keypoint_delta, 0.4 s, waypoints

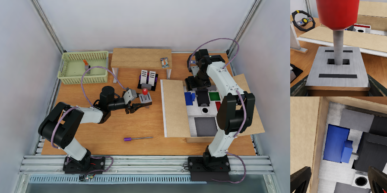R 257 817 525, -6 99 11, 98 3 21, 70. L -23 818 455, 94 21 28, 29 -2 -96, 56. Camera 961, 0 86 50, 100 0 0

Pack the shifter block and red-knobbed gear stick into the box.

R456462475497497496477498529 L500500500496500515504500485
